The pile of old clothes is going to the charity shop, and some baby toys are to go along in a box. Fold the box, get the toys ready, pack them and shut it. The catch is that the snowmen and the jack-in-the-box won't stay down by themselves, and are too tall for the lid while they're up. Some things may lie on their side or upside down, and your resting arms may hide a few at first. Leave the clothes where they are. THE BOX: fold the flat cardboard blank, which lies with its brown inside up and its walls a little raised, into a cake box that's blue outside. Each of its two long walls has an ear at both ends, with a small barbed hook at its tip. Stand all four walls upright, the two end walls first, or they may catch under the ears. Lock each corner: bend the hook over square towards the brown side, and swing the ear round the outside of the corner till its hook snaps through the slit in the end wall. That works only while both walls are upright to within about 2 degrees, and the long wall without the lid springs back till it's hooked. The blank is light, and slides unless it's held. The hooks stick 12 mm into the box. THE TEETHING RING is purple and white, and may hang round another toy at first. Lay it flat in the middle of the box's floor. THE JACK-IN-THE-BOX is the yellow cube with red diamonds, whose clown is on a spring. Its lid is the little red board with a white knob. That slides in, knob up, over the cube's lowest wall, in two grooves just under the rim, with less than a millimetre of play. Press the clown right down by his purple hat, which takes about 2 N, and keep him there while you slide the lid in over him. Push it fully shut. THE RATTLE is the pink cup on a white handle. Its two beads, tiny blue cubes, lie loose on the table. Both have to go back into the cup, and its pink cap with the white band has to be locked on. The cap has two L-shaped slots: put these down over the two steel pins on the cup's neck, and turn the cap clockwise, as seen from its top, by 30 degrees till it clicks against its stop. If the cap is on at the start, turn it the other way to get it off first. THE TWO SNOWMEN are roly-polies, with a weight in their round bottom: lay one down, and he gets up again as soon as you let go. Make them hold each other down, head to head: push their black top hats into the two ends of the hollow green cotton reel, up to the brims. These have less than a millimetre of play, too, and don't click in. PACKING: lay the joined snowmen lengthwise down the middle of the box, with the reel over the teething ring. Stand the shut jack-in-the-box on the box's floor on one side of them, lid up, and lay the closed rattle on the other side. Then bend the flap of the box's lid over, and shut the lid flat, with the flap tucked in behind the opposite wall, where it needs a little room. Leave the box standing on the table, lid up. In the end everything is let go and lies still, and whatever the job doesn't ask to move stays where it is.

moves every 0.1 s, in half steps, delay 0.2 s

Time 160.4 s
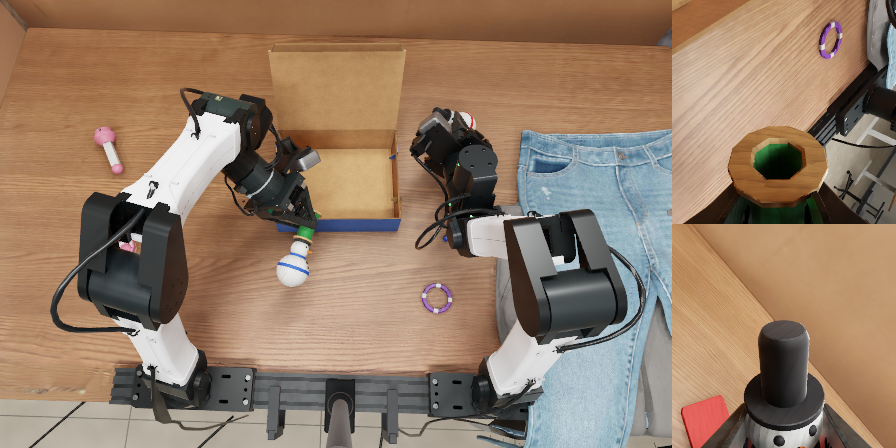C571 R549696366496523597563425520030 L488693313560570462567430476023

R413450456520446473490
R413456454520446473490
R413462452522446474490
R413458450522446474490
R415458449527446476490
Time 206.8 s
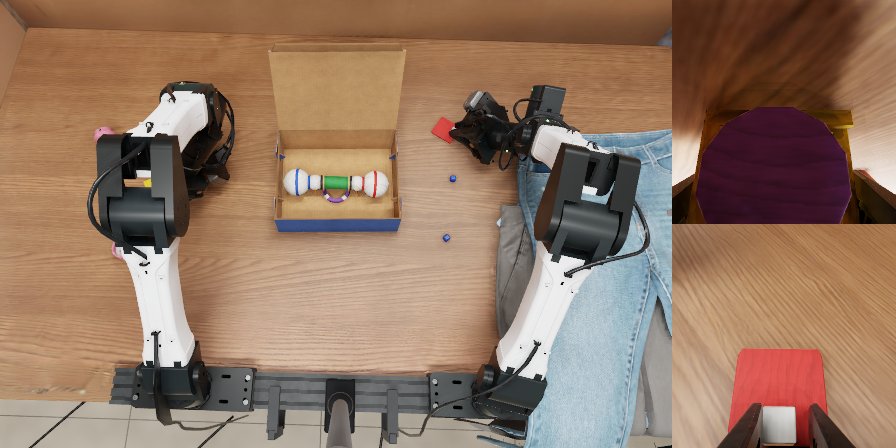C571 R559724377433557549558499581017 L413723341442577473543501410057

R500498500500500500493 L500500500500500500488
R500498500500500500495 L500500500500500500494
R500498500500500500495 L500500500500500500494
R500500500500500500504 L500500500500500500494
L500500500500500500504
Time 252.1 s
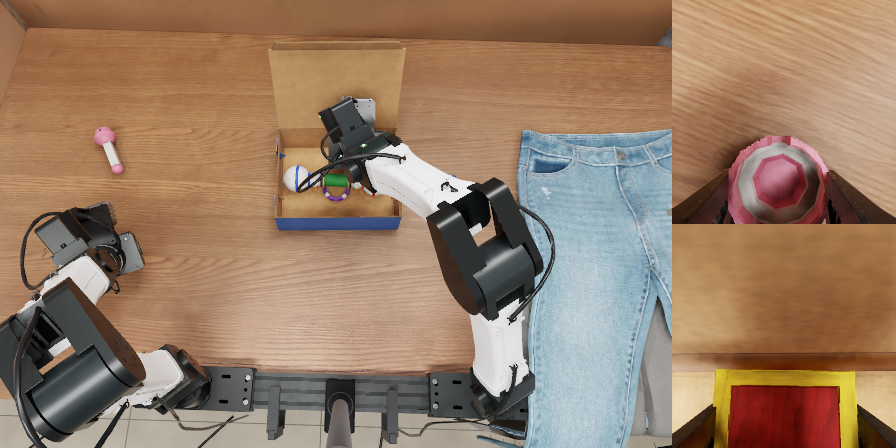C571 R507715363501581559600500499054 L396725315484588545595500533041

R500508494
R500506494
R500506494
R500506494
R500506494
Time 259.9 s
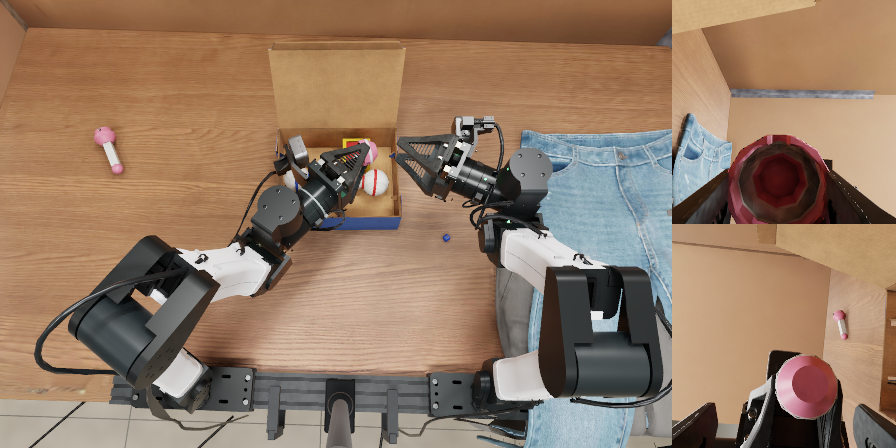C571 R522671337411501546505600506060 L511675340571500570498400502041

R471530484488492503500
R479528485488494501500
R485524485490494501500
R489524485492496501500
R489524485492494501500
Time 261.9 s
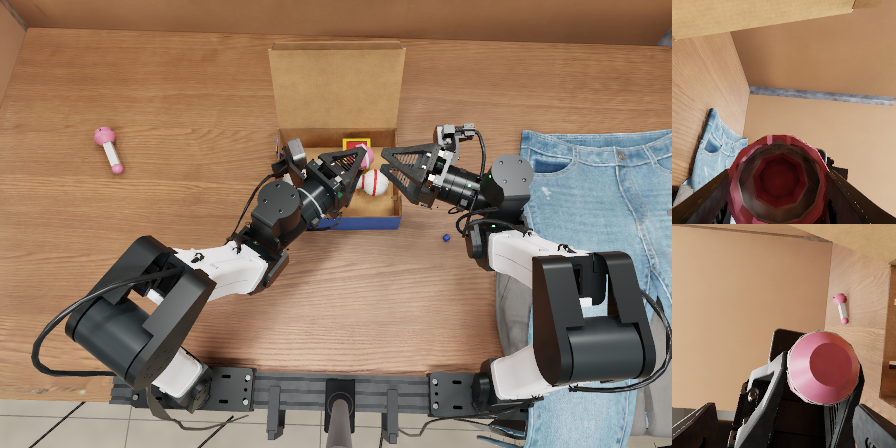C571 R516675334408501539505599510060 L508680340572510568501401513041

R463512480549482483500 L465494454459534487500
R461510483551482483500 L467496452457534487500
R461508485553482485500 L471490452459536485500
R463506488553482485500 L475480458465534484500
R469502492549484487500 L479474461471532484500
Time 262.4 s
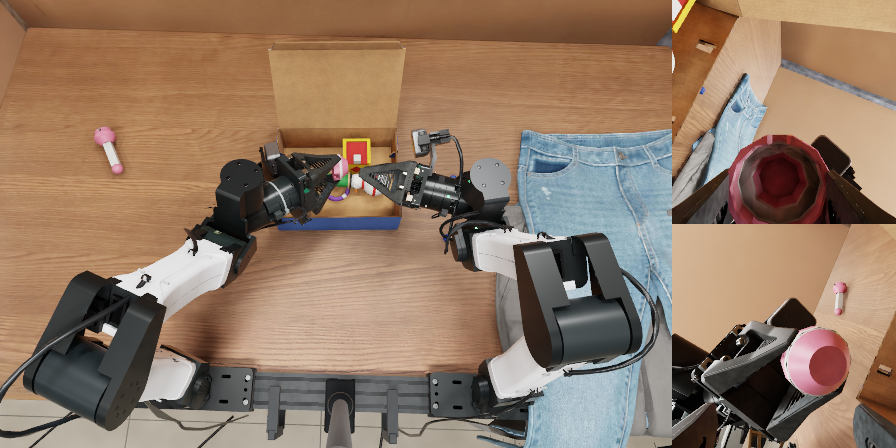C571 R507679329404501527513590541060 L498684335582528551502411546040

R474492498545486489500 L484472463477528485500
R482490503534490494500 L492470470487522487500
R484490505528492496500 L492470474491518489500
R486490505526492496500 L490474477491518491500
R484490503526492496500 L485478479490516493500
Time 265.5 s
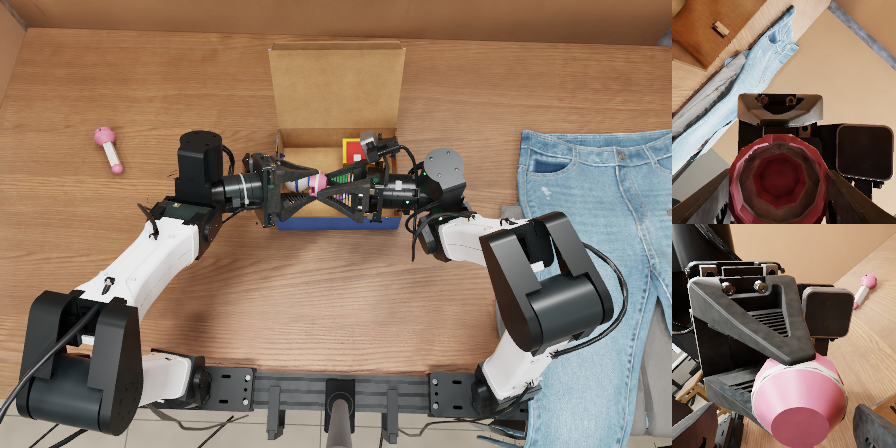C571 R491681326400502510509567574060 L491681328593530523506427568041

R493502514498508500500
R499504514496508500500
R501504512496508500500
R501504512496506500500
R501502512496506500500
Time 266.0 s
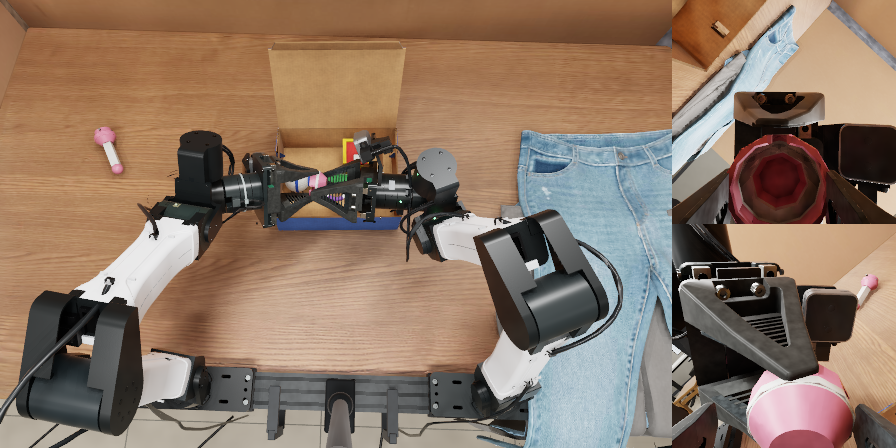C571 R489681326401502510509566574060 L491681328593530523506427568041

R501502510496506500500
R503502508498506500495
R502502506498504500495
R500502504500502500490
R500502502500502500490
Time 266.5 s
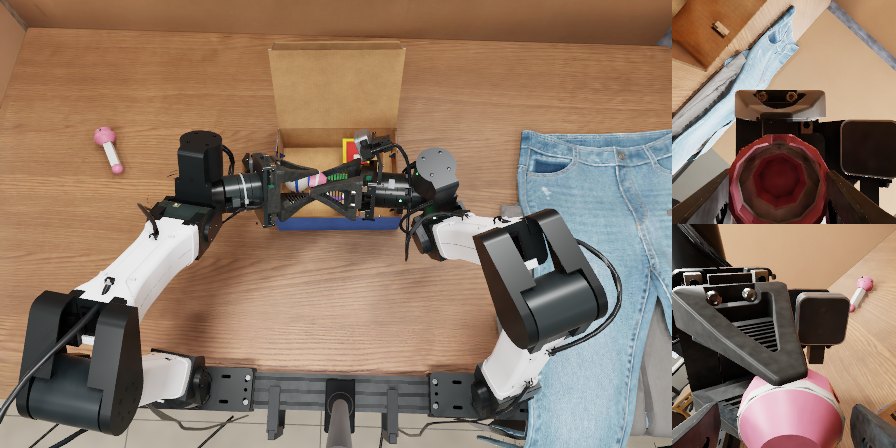C571 R489681327401502512510567573056 L491681328593530523506427568041

R500500500500500500490
R500500498500500500490
R500500498500500500490
R500500498500500500490
R500500498500498500495
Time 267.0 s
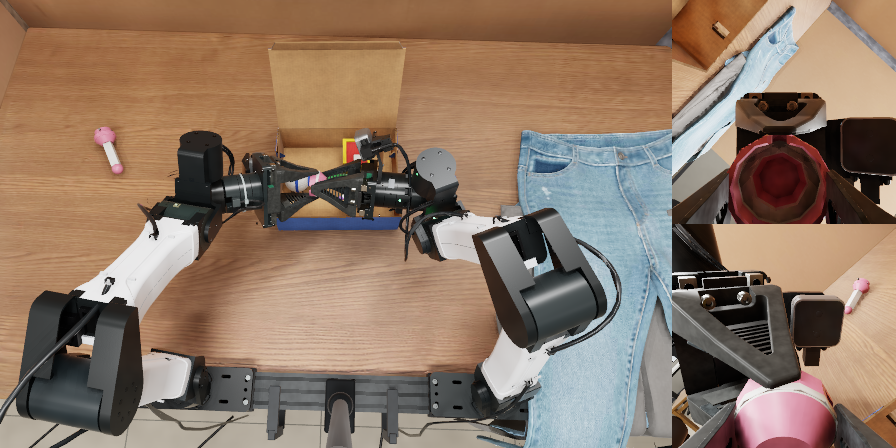C571 R489681328401502513511568573041 L491681328593530523506427568041

R500500498500498500495
R500500498500500500495
R500500498500500500505
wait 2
L500500498500500500520
L502500498500500500520
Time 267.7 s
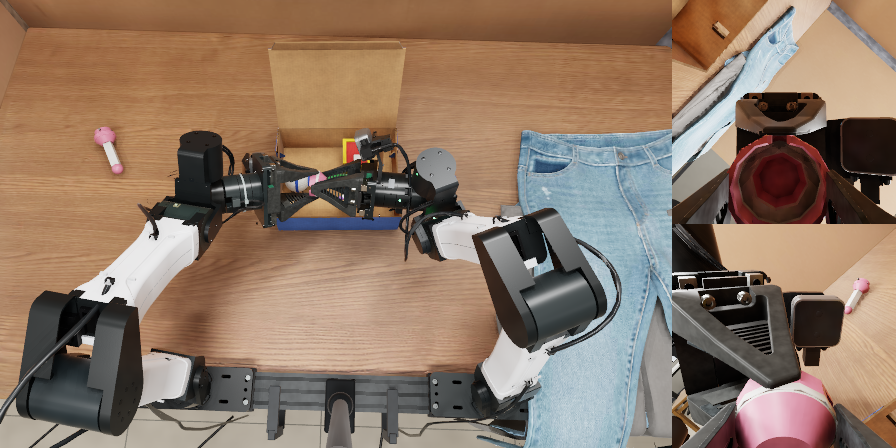C571 R489681328401502513511568573041 L491681328593530523506427568041

L502498500500500500512
hold
L502496500
L502496500
L478490495
L455484489
L437474486
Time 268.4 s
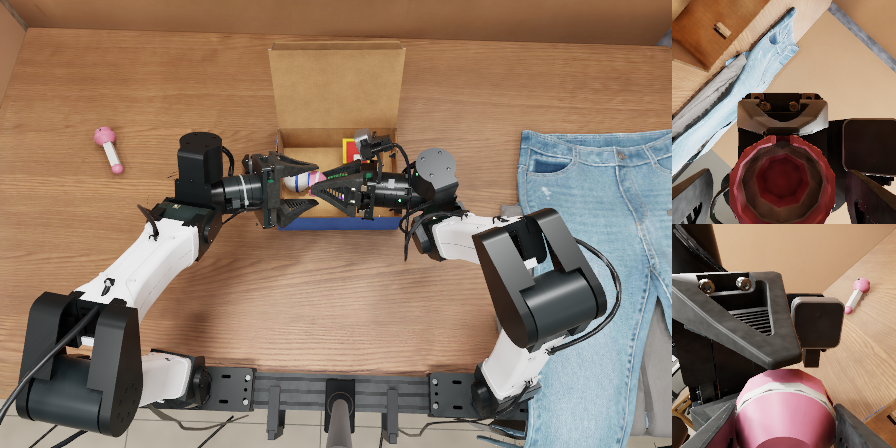C571 R489681328401502513511568573041 L490682327592531524506429570060

L437462484514508497500
R517510491493504488500 L438472502520514507495
R533520482489508479500 L435482524527518518495
R541510479497510478500 L444490538533520522490
R545498485509512477500 L439508544536520526490
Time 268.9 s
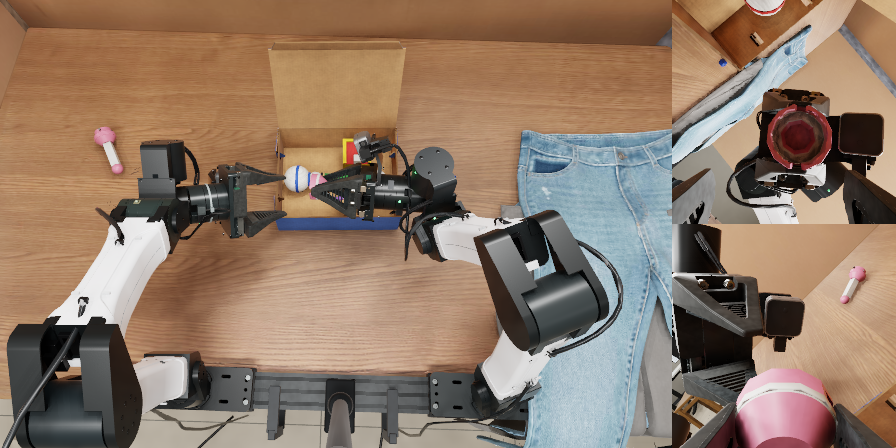C571 R490684326401508513515574566041 L476682324590537523506437578057

R551508489506514474500 L433520544532520532490
R550510491508512475500 L435524544528518532492
R550510491510512473500 L431528547528518534495
R553516489506512472500 L427532543522518537500
R548512493506512474500 L430532541518516533500
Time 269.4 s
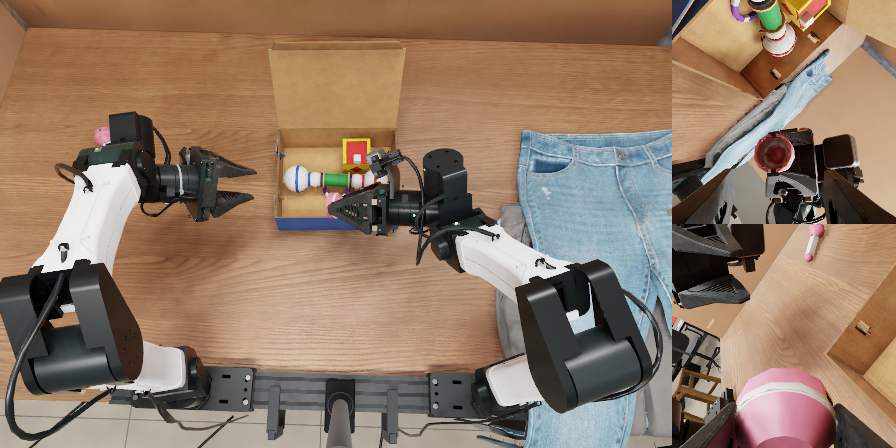C571 R498689320406530517534576555041 L463684330584551518525434571040

R550512495506512472500 L426534541516516535500
R552516491502512470500 L422536539512514537500
R548510497504510474500 L426536537510512533500
R548506501506510472500 L424538535508512536500
R550508499502510470500 L422540533504514536500
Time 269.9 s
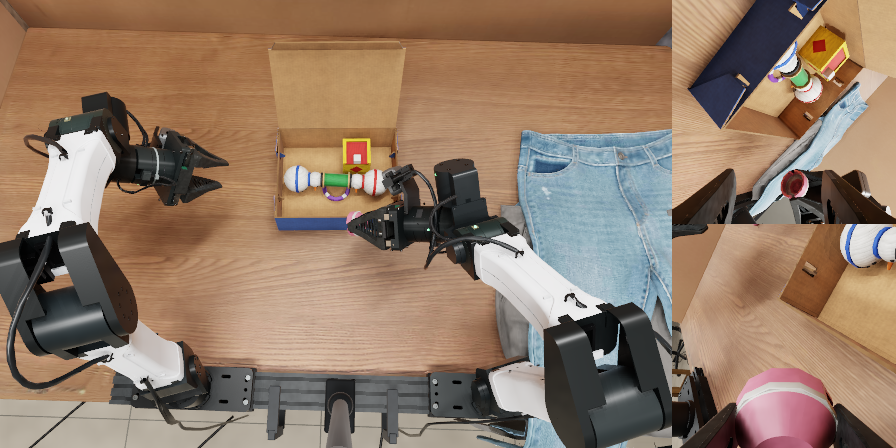C571 R507695315415548520552573545041 L450688336573565518542436564040

R546500505504510474500 L426538533504512534500
R547496509506510474500 L422540533504512534500
R550498505504512470500 L420542533502512536500
R546498505504510472500 L426538531502512532500
R549498509504512472500 L422540529500512534500
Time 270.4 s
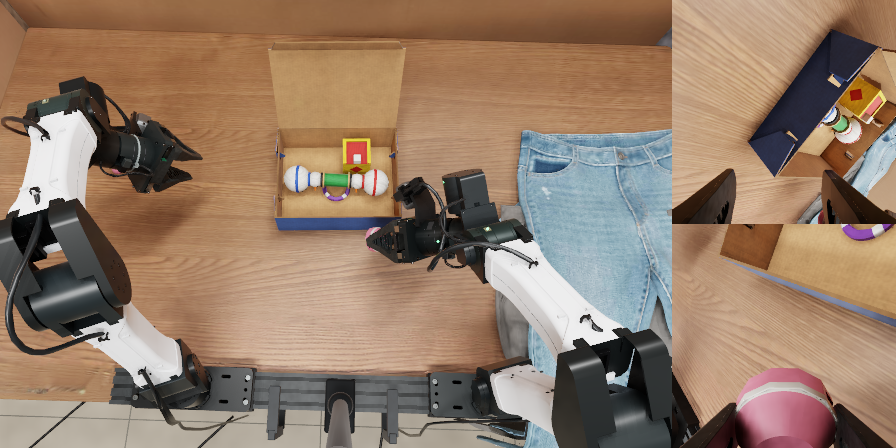C571 R516701309429568519570563533041 L434694343557580518559445559040

R553502507500512470500 L418542529500512536500
R548500505500512472500 L422540527500510534500
R550500505500512472500 L419542525498510534500
R552502503498512470500 L416542532498512536500
R548502505498510472500 L420540533500512534500
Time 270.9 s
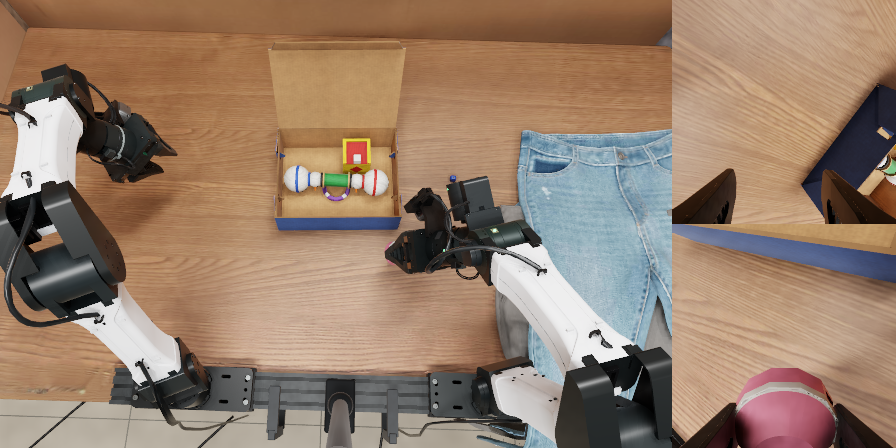C571 R525706304446582517583550524041 L421700348540590516572458555040

R550502505498512472500 L418542531500512534500
R554504502496514470500 L414544532500512536500
R550504503496512472500 L418540529498510534500
R552504501496514470500 L418542527496510534500
R554508498492516468500 L412544532498510536500
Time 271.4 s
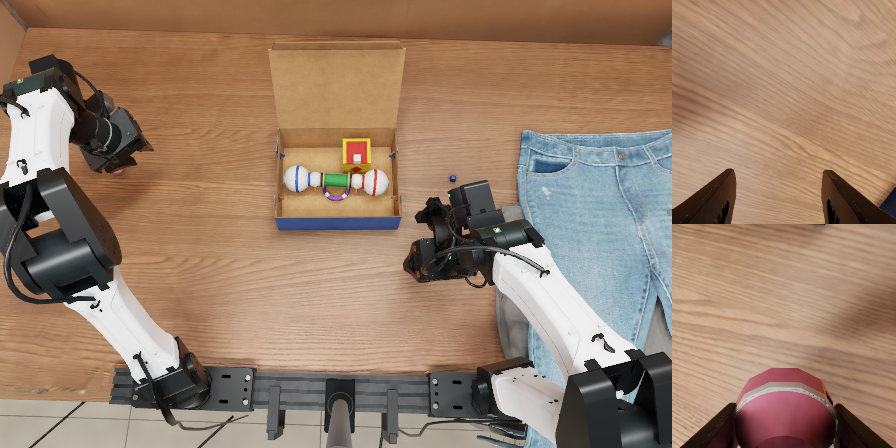C571 R534710300464592512593534515041 L406705354521596517582474550040

R550508499492516470500 L418542529498510534500
R552510499492516470500 L415542526496510534500
R554514494490518469500 L414542528496510536500
R550514493490516471500 L418540527498510534500
R550524491488516471500 L443534514494508524500
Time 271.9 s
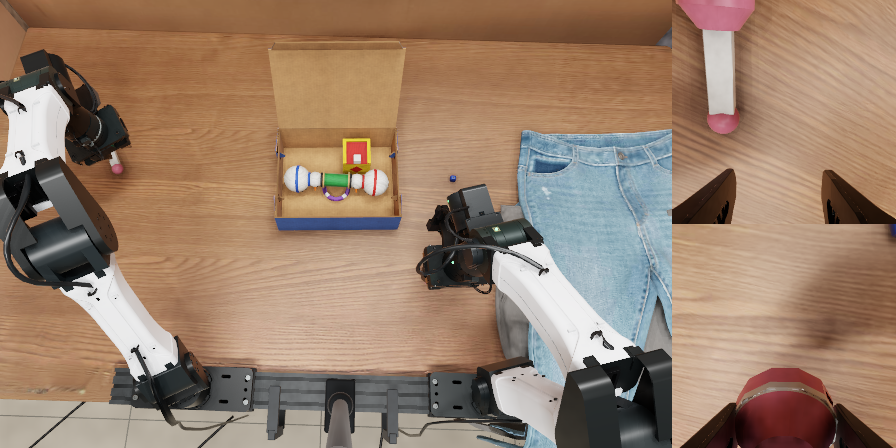C571 R543714297483598507598517506041 L392710361501598520588490546040

R545530489488514473500 L466524504493504512500
R537528490489512479500 L480518503495504508500
R527532490493508486500 L486516505496502504500
R518534493495506492500 L488516505
R513534489496504494500 L488516505
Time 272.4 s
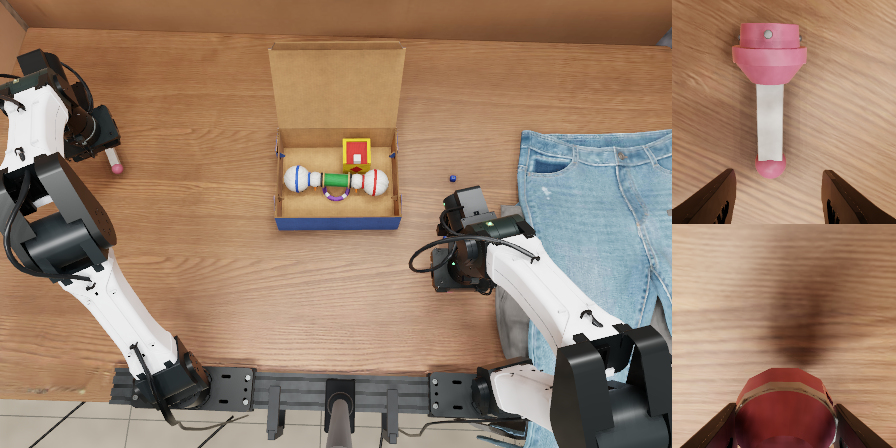C571 R549718296497600503600503500041 L386713362492598519590499544040

R511530489494504496500 L490516503
R509526491496504496500 L494512500
R507522491496504496500 L496504500
R509518489496504496500
R509518491494504498500
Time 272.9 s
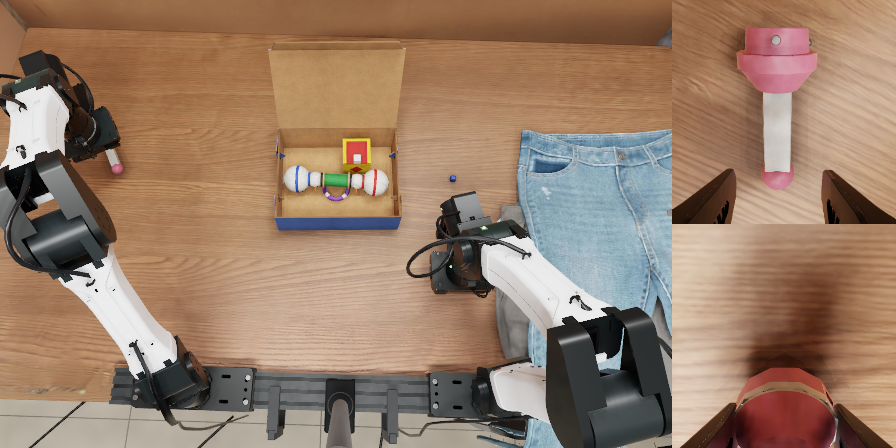C571 R549724296499600503600501499041 L385715362492598517590500543040

R507518491494502498500
R505518492
R507514490
R507510490
R505508490
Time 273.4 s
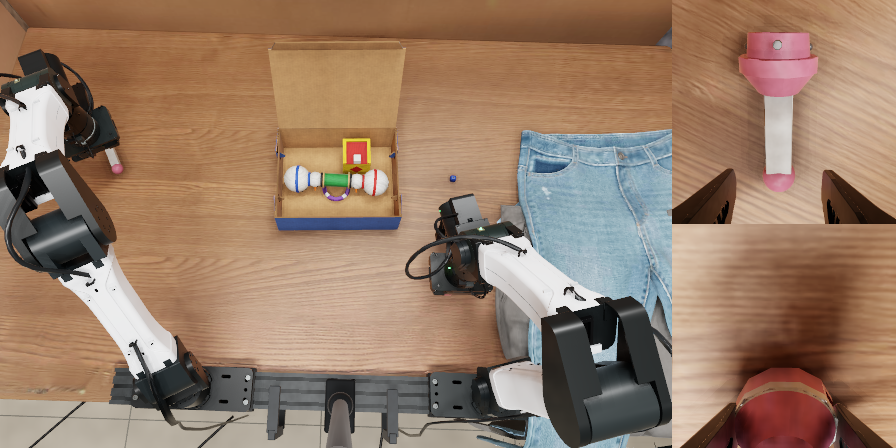C571 R550726296499600502600501498041 L385715362491598518590500543040

R505508490
R507508490
R505508490
R505508490
R505508490
R505508490
R505508490
R505508490
R505508490
R505508490
R505508490
R505508490
R504504494496502498516
R500502500496502498516
R500500502496502498510
R499494508
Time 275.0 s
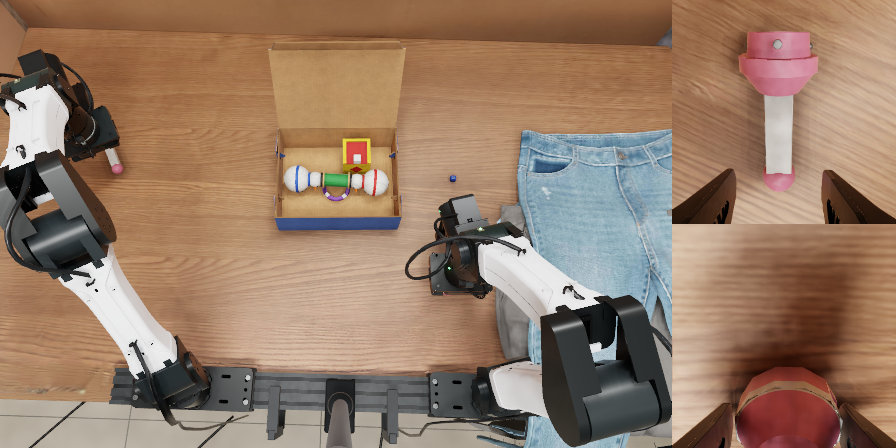C571 R550727295500600501600500498055 L385715362491598517590500543040

R499494508
R499494508
R499494508
R499494508
R499494510
R499494510
R499494508
R499496508
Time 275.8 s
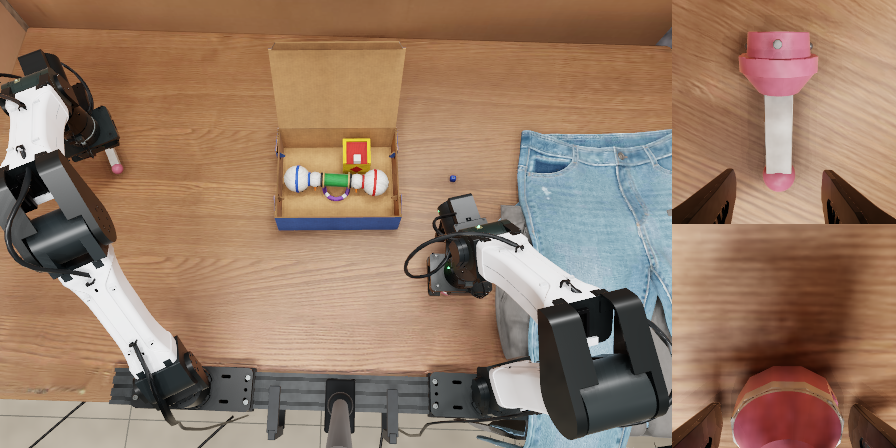C571 R550727295500600500600500497056 L385715362491598517590500543040

R499494508
R498494506
R496496506
R496496504
R498498502
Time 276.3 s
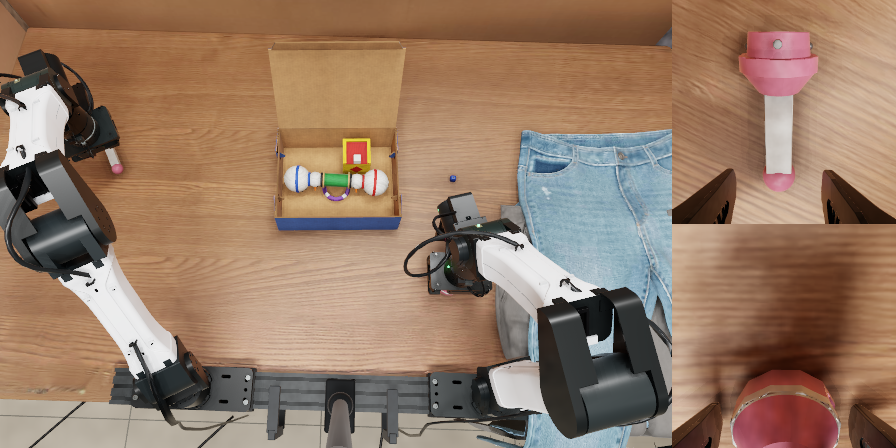C571 R550726296500600500600500497056 L385715362491598517590500543040

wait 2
R500476500
R500454500
R497436508
R495430512508500503500
R496456524514514499495
R496482536518530497495
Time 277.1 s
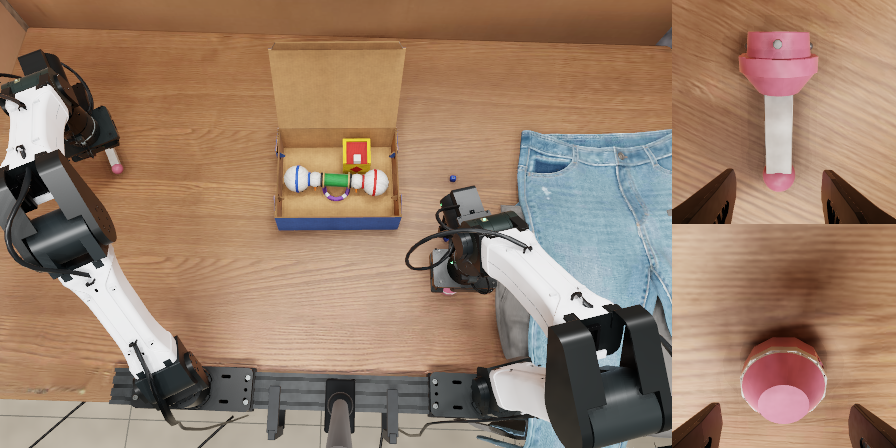C571 R550717296501600499600499497056 L385715362491598517590500543040

R498498538518542493490
R499500540517548491490
R499504542517550489490
R501506542517552489491
R501506542519554489494
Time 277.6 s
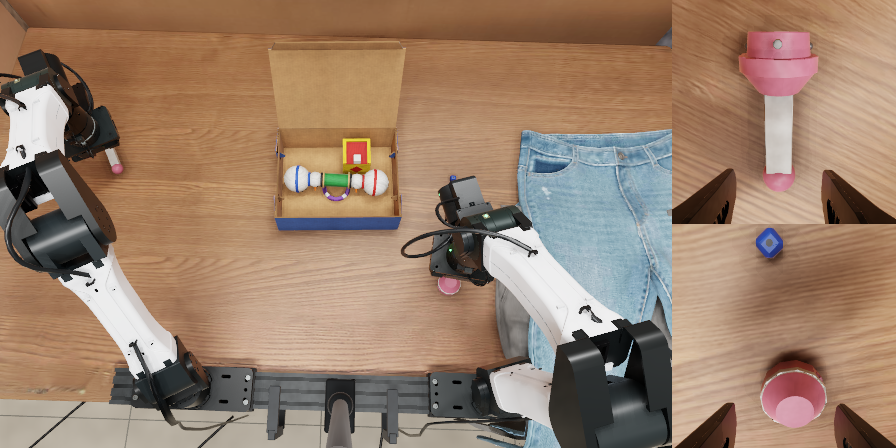C571 R549715303505599510597498475040 L385715362491598517590500543040

R503504542519554489500
R503504540517552489500
R504504536515546489500
R504504532515540491500
R505502522511528491500
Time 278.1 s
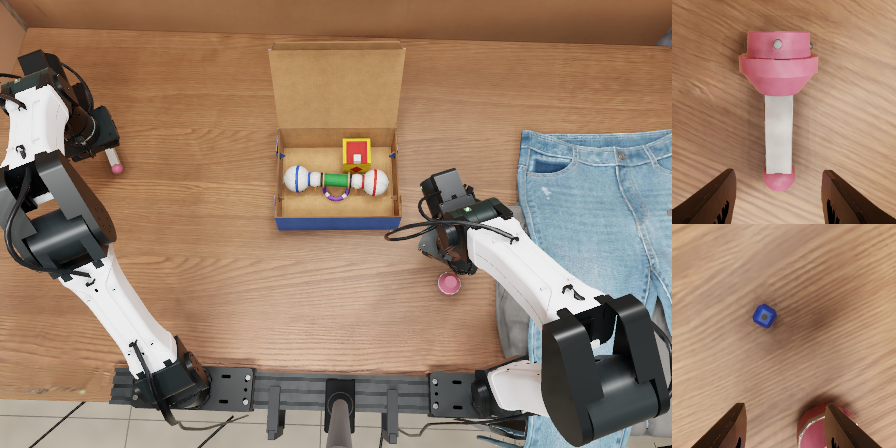C571 R548716310514598517586497449035 L385715362491598517590500543040

R503502518510524493500
R501502520510522493500
R501504522510522493500
R501504522509524491500
R501504518510520493500
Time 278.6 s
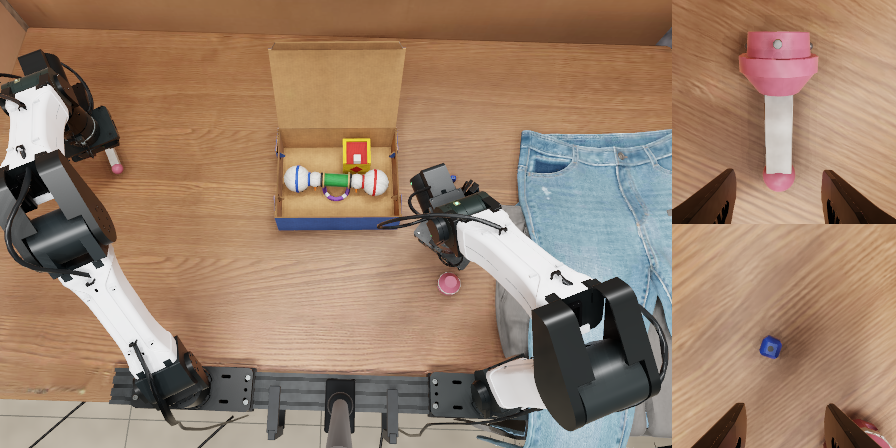C571 R549716314521596520574498433035 L385715362491598517590500543040

R501502514508514493500
R503502508504508496500
R502502506
R502504504
R502504504
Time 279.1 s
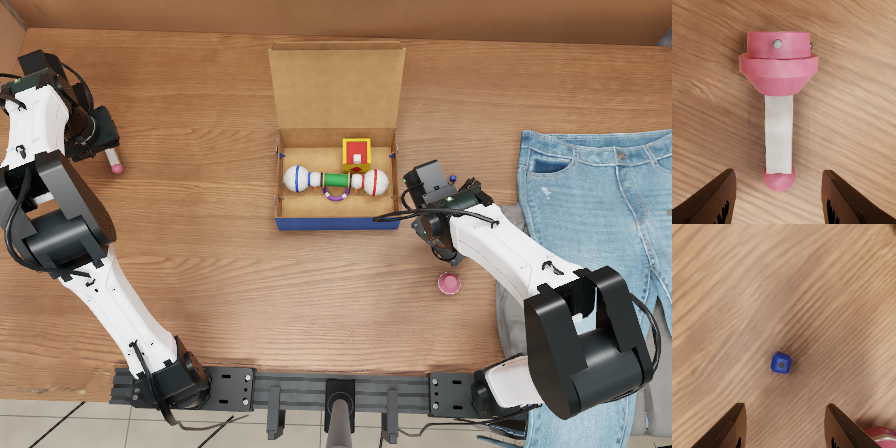C571 R548716316524595522568499427035 L385715362491598517590500543040

R500502504
R500500504
R498500502
hold
hold
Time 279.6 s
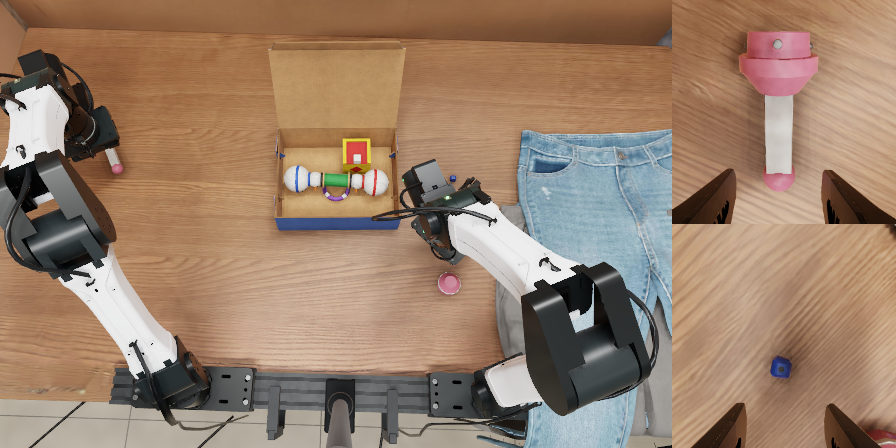C571 R549716316526594522568498426035 L385715362491598517590500543040

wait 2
R500510502500512500500 L498522504502500502500
R500518506500526500500 L494544506504500504500
R501524508500536500500 L496562504
R503520508502538500500 L502570494
R502512504502530500500 L501562492494500496500
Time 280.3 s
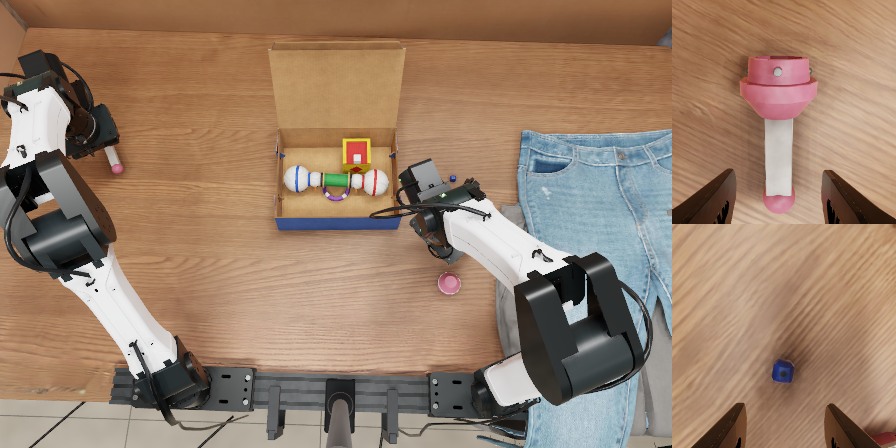C571 R549719317528594518561497421035 L383717365489597522590500543040

R506514502502522500500 L501546492
R506518502502514500500 L503534492
R508522501500510500500 L504526494
R510522499498506500500 L503528492
R512520495498506498500 L503530492
